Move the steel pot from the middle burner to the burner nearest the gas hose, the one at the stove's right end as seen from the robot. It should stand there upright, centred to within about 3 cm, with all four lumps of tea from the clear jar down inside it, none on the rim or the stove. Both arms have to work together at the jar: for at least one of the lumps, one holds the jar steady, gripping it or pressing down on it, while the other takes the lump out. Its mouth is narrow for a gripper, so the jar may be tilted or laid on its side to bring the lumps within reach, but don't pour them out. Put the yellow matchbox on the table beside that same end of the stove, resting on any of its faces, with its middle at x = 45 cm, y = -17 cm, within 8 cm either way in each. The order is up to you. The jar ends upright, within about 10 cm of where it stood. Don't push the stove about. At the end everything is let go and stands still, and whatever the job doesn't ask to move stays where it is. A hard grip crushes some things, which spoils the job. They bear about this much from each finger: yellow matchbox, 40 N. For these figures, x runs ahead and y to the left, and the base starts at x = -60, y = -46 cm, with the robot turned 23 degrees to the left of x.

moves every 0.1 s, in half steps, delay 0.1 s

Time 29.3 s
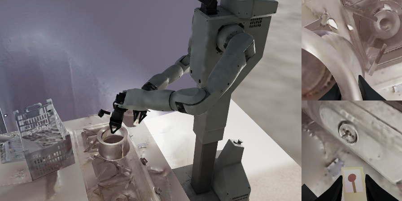C535 R479812642466574441414501551031e574767751 L449783583468594491504511599021e556703534 E500554

R469462538506510496500 L465470522498500506500e472480516
R455460542508512494500 L462466527496500505500
R441462544509514497500 L455464527496500507500
R432474539508514496500 L458464532498500508500
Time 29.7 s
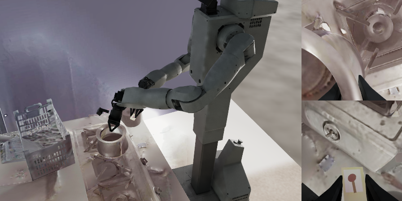C535 R473807650465578447418502557031e571766752 L446784587468594490504511599021e552702537 E500554

R430484534506514496500 L462468534498500506500
R430496534506514494500e427472522 L463470528496500505500
R429498529508514496500e406456543 L463470524496500505500
R422496540509512497500 L465470524498500506500
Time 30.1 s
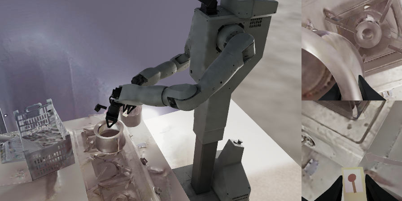C535 R462806655464581453424504565031e562764752 L442783595468594491504511599021e547703542 E500554

R405490553511514499500 L464470526498500506500
R407490545509514499500e418456519 L464472526496500505500
R422496531508512496500 L465472529496500505500
R421502529507512498500 L467472531498500506500
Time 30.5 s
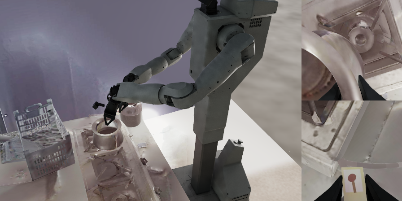C535 R447807662463585461430502572031e546756757 L439783600468594491504511599021e543703547 E500554

R418506526507512498500 L465472531498500506500
R424518513503510497500e440474478 L465474529
R426518501503508499500e439472474 L466476527
R424522500502506501500 L467474529
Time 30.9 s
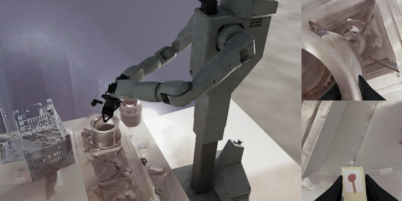C535 R434812666463587468436501576031e535752754 L435782607468594491504511599021e539704552 E500554

R425524498502506501500 L467474529
R429526491 L467474529
R434528483500504500500e446476453 L467474529
R436532483e443474448 L468474527
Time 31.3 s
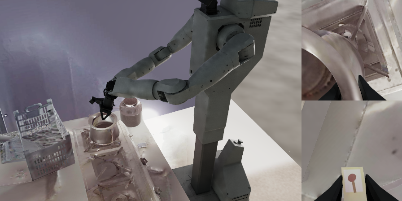C535 R420819666463588470438500579031e526750746 L432783613468594491504511599021e536705557 E500554

R428526489500504500500 L468476527
R425524492500506500500 L468480525
R433530486 L471482524
R447542481 L474488521
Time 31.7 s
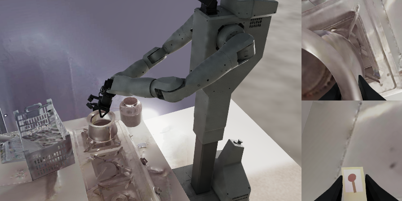C535 R408827665463588472441501580031e517746734 L429783618467594491504511599021e533705563 E500554

R456550481500502500500 L475494517
R473528487 L479490506
R483526488 L484494499
R483528486 L485494495
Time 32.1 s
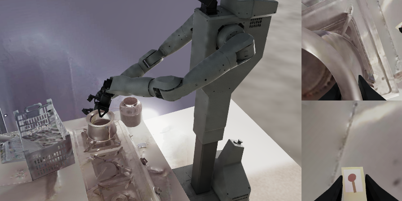C535 R402837662463589472441501581031e511743720 L427786622468594491504511599021e531707567 E500554

R480530502 L484494492496500505500
R489524488 L485494495
R488518486 L484492499
R488512486 L487494500
